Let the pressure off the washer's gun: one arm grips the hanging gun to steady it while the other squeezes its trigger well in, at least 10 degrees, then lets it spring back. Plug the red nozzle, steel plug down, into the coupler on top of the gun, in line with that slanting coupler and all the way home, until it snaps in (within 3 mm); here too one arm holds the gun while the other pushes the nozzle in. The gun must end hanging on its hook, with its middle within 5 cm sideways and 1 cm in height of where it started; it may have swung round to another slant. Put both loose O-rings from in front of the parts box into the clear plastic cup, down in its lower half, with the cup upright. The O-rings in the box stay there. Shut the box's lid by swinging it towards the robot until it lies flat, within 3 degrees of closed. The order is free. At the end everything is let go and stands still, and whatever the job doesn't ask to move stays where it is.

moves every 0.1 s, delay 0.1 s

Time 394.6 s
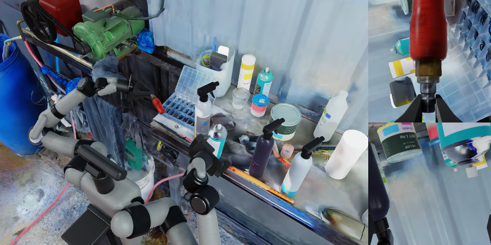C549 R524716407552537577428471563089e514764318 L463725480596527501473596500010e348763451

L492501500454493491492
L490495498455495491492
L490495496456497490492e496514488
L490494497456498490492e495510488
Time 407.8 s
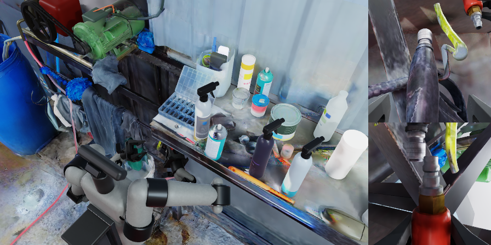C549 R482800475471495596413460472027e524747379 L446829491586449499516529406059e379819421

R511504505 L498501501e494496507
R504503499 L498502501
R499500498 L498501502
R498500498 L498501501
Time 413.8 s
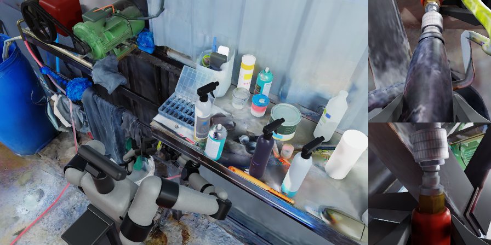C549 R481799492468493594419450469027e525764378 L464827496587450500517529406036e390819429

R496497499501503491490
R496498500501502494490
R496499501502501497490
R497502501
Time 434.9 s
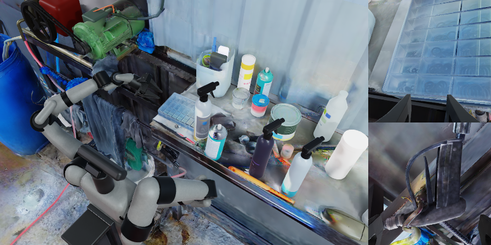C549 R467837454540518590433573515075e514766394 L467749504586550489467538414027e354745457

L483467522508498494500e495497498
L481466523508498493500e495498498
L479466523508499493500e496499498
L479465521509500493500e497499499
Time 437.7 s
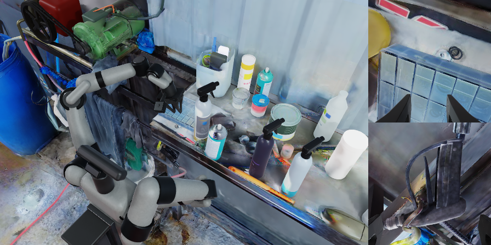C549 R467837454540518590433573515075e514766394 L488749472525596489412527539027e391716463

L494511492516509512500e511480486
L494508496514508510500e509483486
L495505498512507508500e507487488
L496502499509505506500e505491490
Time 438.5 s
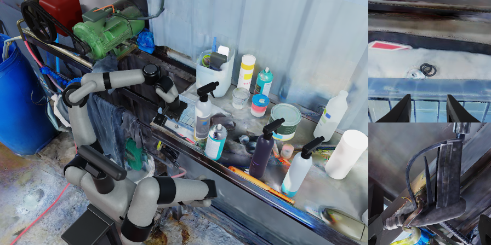C549 R467837454540518590433573515075e514766394 L485755471507599509415501553027e396709458

L500496499
L500496499
L500496499
L500496499
L500496499
L500496499
L500497499
hold
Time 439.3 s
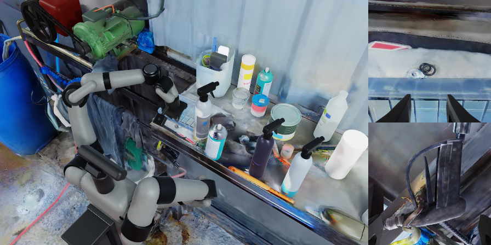C549 R467837454540518590433573515075e514766394 L485755470507599510415501553027e396708458

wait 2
L501508500
L501517501499500500500
L502525501
L502527502498499500500e504503503
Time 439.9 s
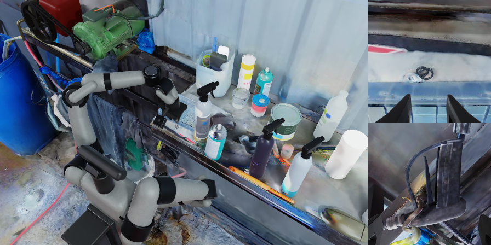C549 R467837454540518590433573515075e514766394 L485760471506599510416499554027e396709459

L502522500e504501501
L502517501
L502512500
L501512499
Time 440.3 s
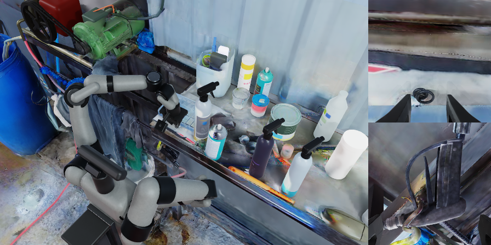C549 R467837454540518590433573515075e514766394 L485767472506599510416499554027e396710459

L501508499
L502503499
L501502499
L501502499
L502502499
L502503499
L501502499
L502502499
L502502499
L502502499
L501502499
L501502499
L501502499
L501502499498500500495
L501502499498500500495
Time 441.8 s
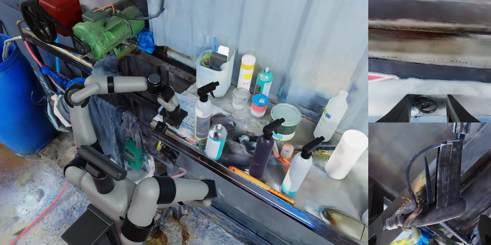C549 R467837454540518590433573515075e514766394 L485768472505599510416499553026e397711460

L501503499499500500492
L500502499500500500492
L499502500500500500492
L499502501500500501493
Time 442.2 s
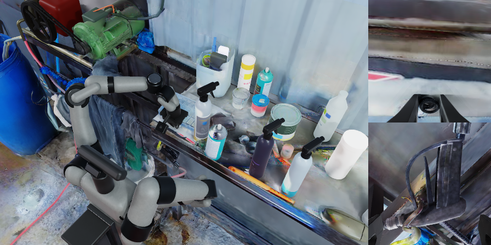C549 R467837454540518590433573515075e514766394 L486768471507599509415501553014e397711460

L498502501500500501495
L499501500500500501495
L499501500500500501495
L499501500500500501495
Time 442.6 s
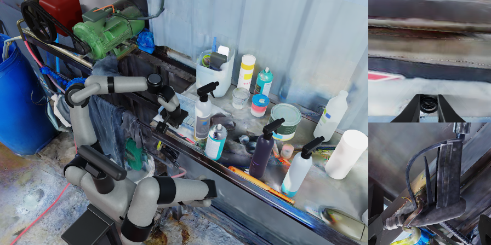C549 R467837454540518590433573515075e514766394 L486768471507599509416501554013e397711460

L498494500500500501506
L498487499
L497471501
L498456503
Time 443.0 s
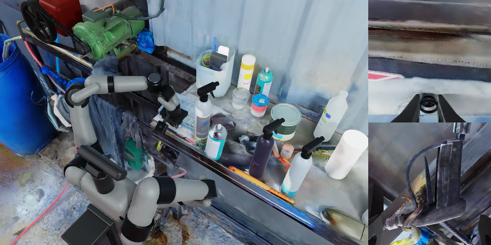C549 R467837454540518590433573515075e514766394 L485764471505600508416500554013e397709459

L499456504
L498464502
L498481501e503485489
L499493501e502489491
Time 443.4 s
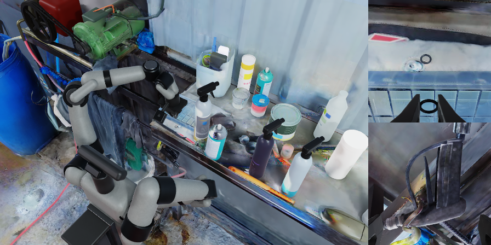C549 R467837454540518590433573515075e514766394 L484751473505599509415500553013e397705456

L501497499
L500499497
L500498498
L500498498
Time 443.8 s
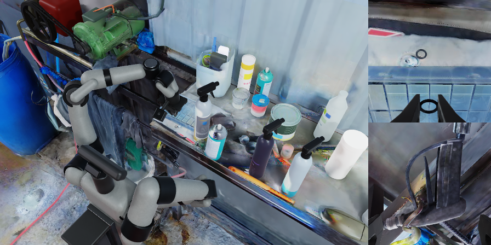C549 R467837454540518590433573515075e514766394 L484751473504599509415499553013e397703455

L500497498
L500497498
L501497498
L501498498
L500498498
L500498498
L500497499
L499496501499499498500e497499499
L496491507498496496500e490499499
L490486517497490493500e481498498
L484479527496484488500e471499498
L479473532495481484500e462500497
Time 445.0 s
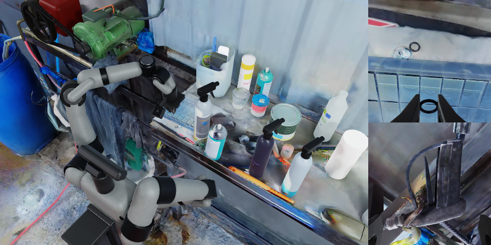C549 R467837454540518590433573515075e514766394 L481748478511599506410508542013e391703454

L475470535493478481500e457503496
L472470536491477479500e453508496
L470472535489477476500e452515496
L472476532487478474500e452521497
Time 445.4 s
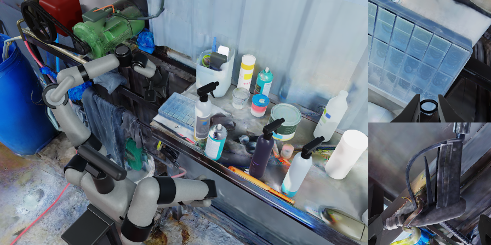C549 R467837454540518590433573515075e514766394 L470738493536593502407536509013e375707453

L475480528485479473500e455528499
L482485521483482472500e460533501
L490489514482485472500e466538503
L499493506482489474500e474541506
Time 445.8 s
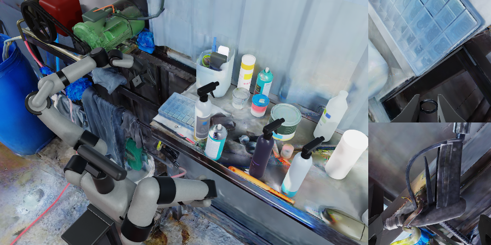C549 R467837454540518590433573515075e514766394 L462735504568574497429564472013e360718453

L509494498482493476500e483541509
L517494491482496478500e490540511
L522496485483498481500e496538512
L524500482484500484500e501536512
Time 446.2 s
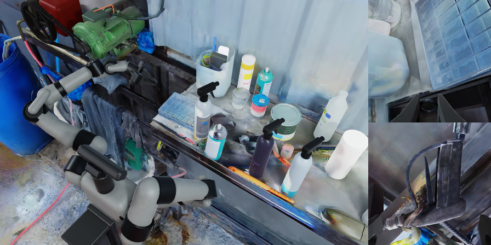C549 R467837454540518590433573515075e514766394 L467731501587548489454575452013e354733456

L524513483483501489500e504532513
L523520486483501492500e506528513
L520517486487502495500e504522513
L512511493492501498500e501512511
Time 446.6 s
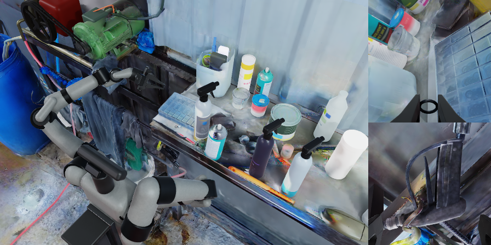C549 R467837454540518590433573515075e514766394 L476733493592533480462571441013e356742458

L504505500496500499500e498505509
Le496502508
L500496500e495501508
L500496500e495500508
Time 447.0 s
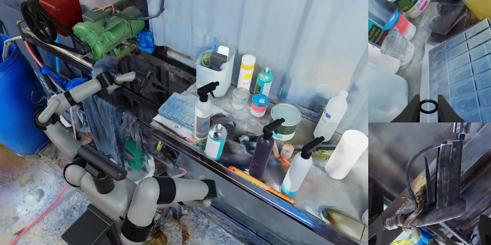C549 R467837454540518590433573515075e514766394 L477735493592532479462570439013e357745459

L500496499e495500508
L500497499e495500508
L500497500e495501508
L500496500e495500508
L500497500e495500508
L500497499e495500508
L500497499e495501508
L500496500e495501508
L500497500e495500508
L500497500e495500508
L499496500e495500507
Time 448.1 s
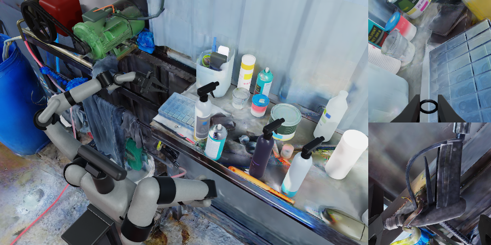C549 R467837454540518590433573515075e514766394 L477735493592532479462570439013e357742459

L499497501e497485499
L500497500e495470497
L500489496e496463495
L500475493505501496500e499461492
L501479494505501497500e502461490
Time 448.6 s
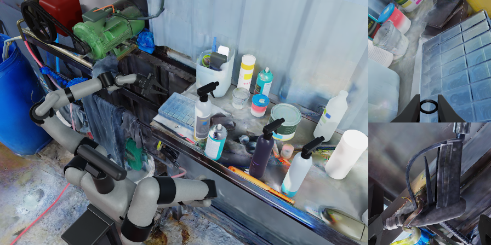C549 R467837454540518590433573515075e514766394 L477738494592533479462567437013e357732458

L501487495503501498500e506462490
L501492496
L501494497
L500495498
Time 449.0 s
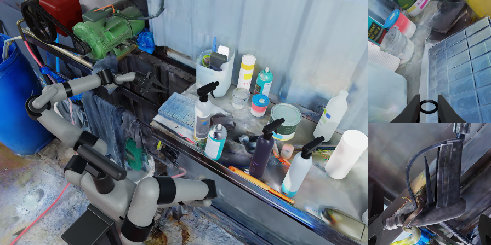C549 R467837454540518590433573515075e514766394 L477736494592533480462569438013e358723455

L500495499
L500495498
L500496499
L500496499
L500497499
L500497499
L500497499
L500497499
L500497499
L500497499
hold
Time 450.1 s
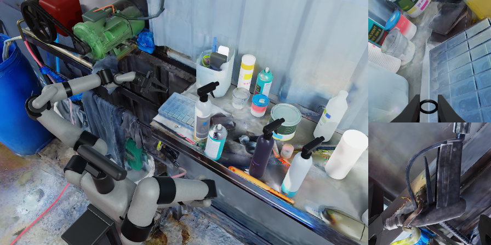C549 R467837454540518590433573515075e514766394 L477735494592532479462570439013e358723455

hold
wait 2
L498504500502498492500
L495507499505496485500
L492512499508494476500
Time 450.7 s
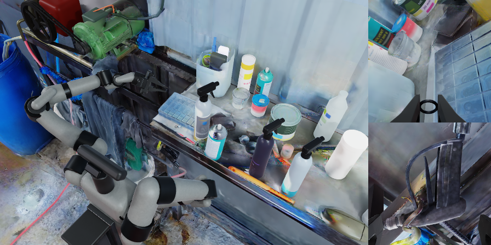C549 R467837454540518590433573515075e514766394 L475738494596524484471574439013e356727455

L493504496512493469500
L507499503522491478500
L520510516524487490500
L534510525524486501500
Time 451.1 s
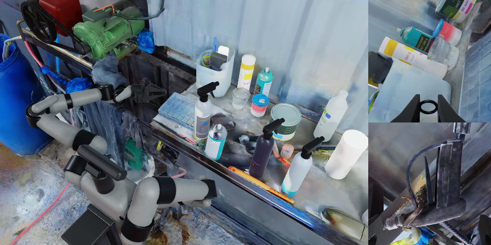C549 R467837454540518590433573515075e514766394 L478739496600498498501593463013e356741459

L546505527527487510500e539551523
L552484517530493515500
L550475512531496518500
L550489507527499522500
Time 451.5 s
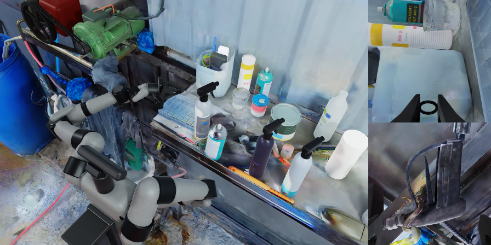C549 R467837454540518590433573515075e514766394 L496743505597519513481598499013e370758467

L549494504525501524500
L551493501524502524500
L554489498523502524500
L556490495516501521500
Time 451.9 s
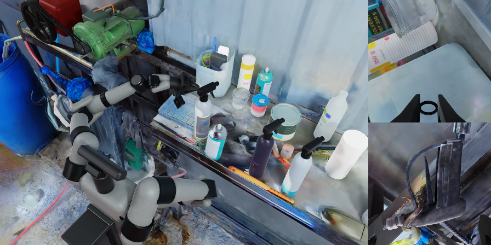C549 R467837454540518590433573515075e514766394 L516744508585547523448580528013e392750472

L556490493511499518500
L555491491503497514500
L554492488498496511500
L544493489496496508500
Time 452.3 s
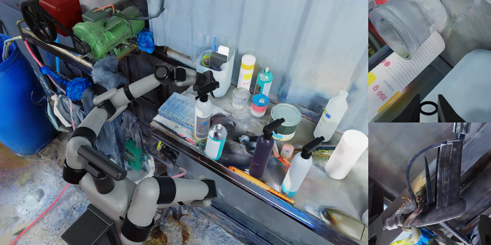C549 R467837454540518590433573515075e514766394 L536741507572563529430566529013e417740470

L535494489497497506500
L518495495499499503500
L506497498
L499500504
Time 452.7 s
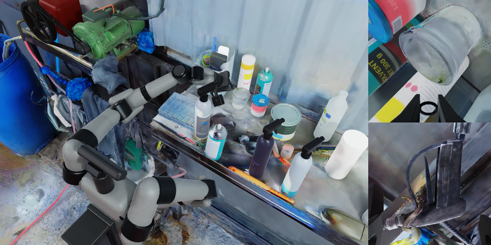C549 R467837454540518590433573515076e514766394 L546739502569567527427563528013e431734464

L498502506
L498501505
L498500505
L498500505
L498501505
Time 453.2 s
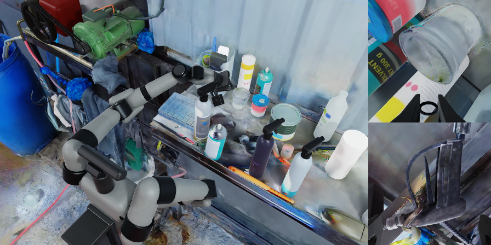C549 R467837454540518590433573515076e514766394 L546740503568568528427563527013e431734464

L498501504
L498501504
L498501504
L498502505
L498501504
L498501504
L498501504
L499501504
L499501503
L499500503
L498500503
L498500503
L499501503
L499500502
L499500503
L499501503
L499500503
L505503504493491498500
L512506505487484497500
L517511502482480497500
L520513500481480496500
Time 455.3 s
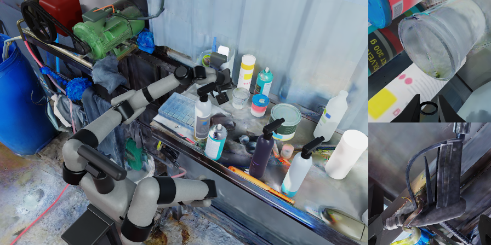C549 R467837454540518590433573515076e514766394 L549741506565569532426567504013e435735461

L521513501481479496500
L521515502481479497500
L518515501487487498500
L516511497494494498500
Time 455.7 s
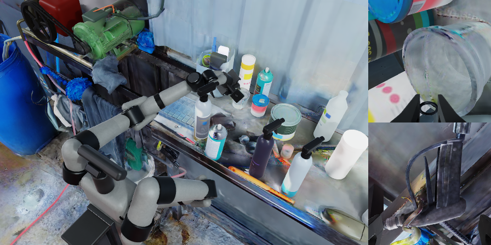C549 R467837454540518590433573515076e514766394 L556748508560574531433567468013e446734454

L514512499
L511516502
L508511499
L506507495
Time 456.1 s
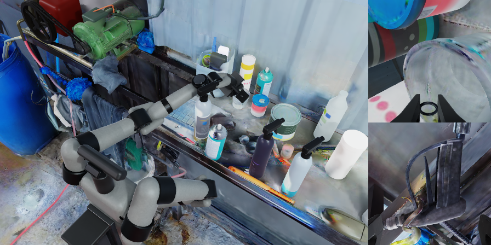C549 R467837454540518590433573515076e514766394 L560750509560573532435568466013e452733448

L502505497499501501514
L499502500499500501508
L499502500
L500503499
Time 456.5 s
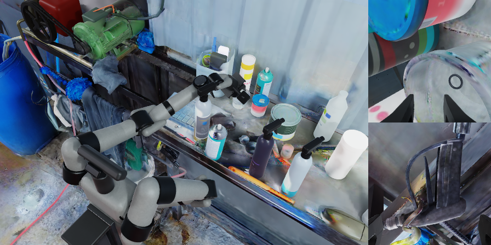C549 R467837454540518590433573515076e514766394 L561751508560573531435568466022e454734447

L499503500
L499503500
L499503501
L499502501
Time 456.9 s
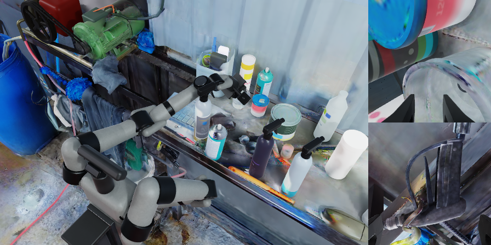C549 R467837454540518590433573515076e514766394 L561751507561574530434568467022e454734447

L499502501
L499502502
L499502501
L498503502
L499503501
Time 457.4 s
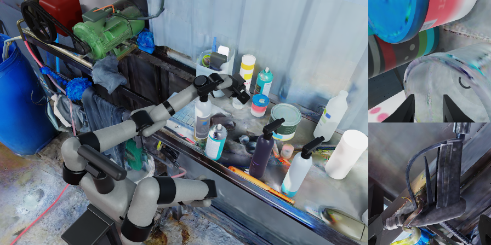C549 R467837454540518590433573515076e514766394 L561751508561573530435568467022e454734447

L499502501
L499502501
L499503501
L499503501
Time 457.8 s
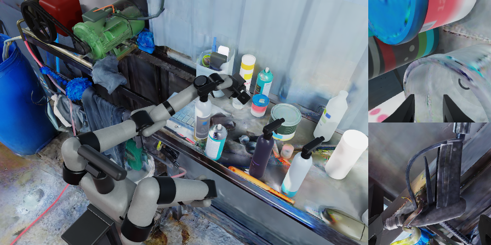C549 R467837454540518590433573515076e514766394 L561751508560573531435568466022e453734447

L499503501
L499503501
L494494499
L490485496
L478475500506505501500
L469472507510509501500
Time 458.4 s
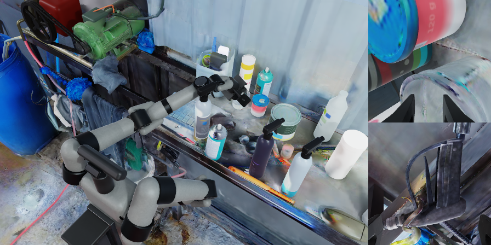C549 R467837454540518590433573515076e514766394 L559747503562574528432568471022e447732451

L460481510514514504500
L455486512517518506500
L451497509518520509500
L449502509517520511500
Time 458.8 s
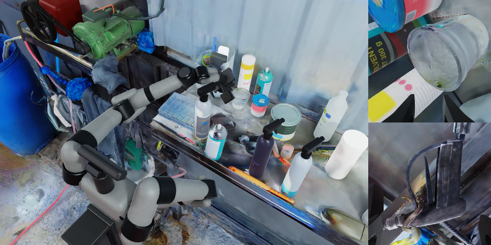C549 R467837454540518590433573515076e514766394 L544739503564571528425566506022e430730463

L445506510517519513500
L444506509517518514500
L443506501515518516500
L441505495513517518500
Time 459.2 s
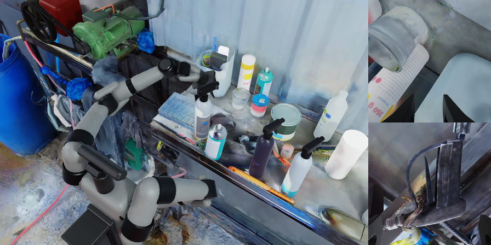C549 R467837454540518590433573515076e514766394 L523742503558577527421545541022e414727467

L442503484509514521500
L444503476505510524500
L449503467501507524500
L454501462499504523500
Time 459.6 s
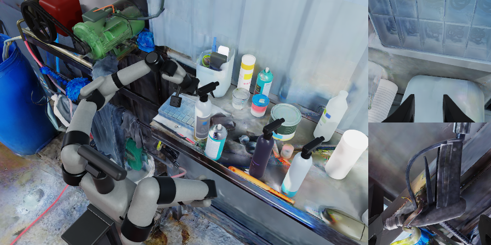C549 R467837454540518590433573515076e514766394 L502744493535591523420516557022e404719465

L458504458495500521500e484466478
L462504455491497518500e484467476
L471508460491495513500
L478515466493495509500
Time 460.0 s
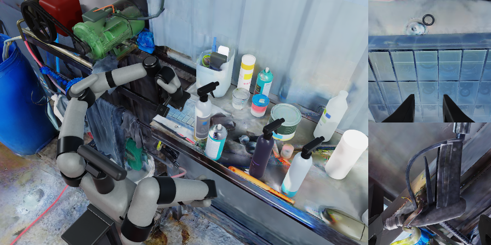C549 R467837454540518590433573515076e514766394 L488747474511599512417502556022e399710459

L487526483496497506500
L496528497498498502500e499494493
L501516504e501493493
L499504504
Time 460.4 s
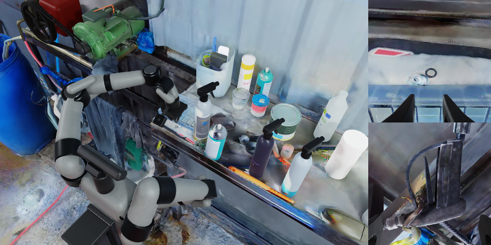C549 R467837454540518590433573515076e514766394 L484758470504600507415499553022e396708456

L502493500
L502496500
hold
hold
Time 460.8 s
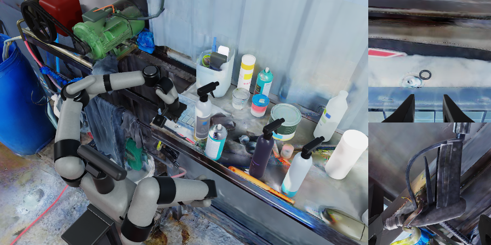C549 R467837454540518590433573515076e514766394 L484757470505600508415500553022e396707456

L501498500
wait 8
L501508501
L503516502499500501500
L503523503
L503529502498500502500e509503501
L500525502e507499498
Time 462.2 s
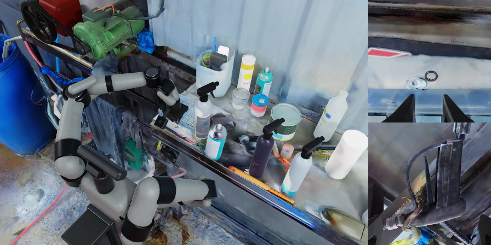C549 R467837454540518590433573515076e514766394 L486763471506600507415501553021e398708456

L500515501
L502506499
L500509500
L499508500
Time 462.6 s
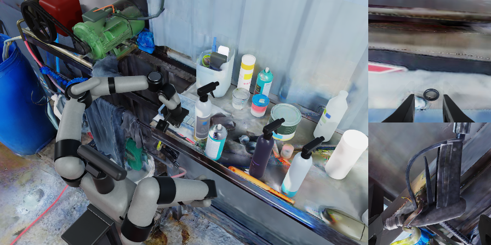C549 R467837454540518590433573515076e514766394 L487766471506600507415501553021e399708456

L498507500
L498506500
L498506500
L498504500500500501495
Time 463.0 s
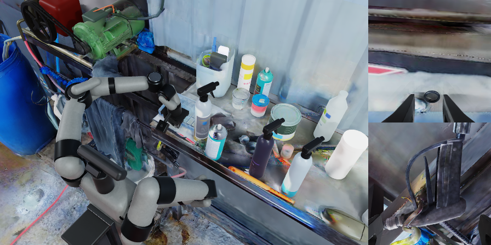C549 R467837454540518590433573515076e514766394 L486767471505600507415501553021e399708456

L499504500500500501495
L499504500500500501492
L499503500499499501494
L499503500499500501495
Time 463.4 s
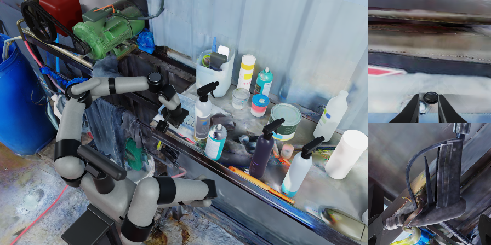C549 R467837454540518590433573515076e514766394 L486767471505600508416500554010e399708456

L498503500500500501495
L499503500500500501495
L498503500
L498503500
